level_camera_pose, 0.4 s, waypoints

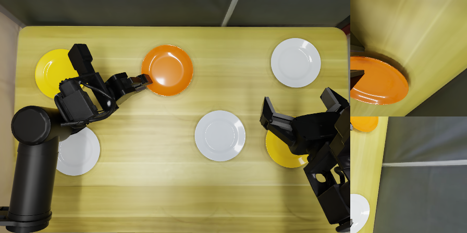R 229 466 69, -12 55 83, 99 -1 15, 107. L -82 672 121, 57 76 33, 66 -65 38, 27. Camera 703, 1 100 4, 100 -1 0
R557616267488555583599499515107 L479668280557576533566435538027

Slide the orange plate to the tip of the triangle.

L479671280556576532566435537026
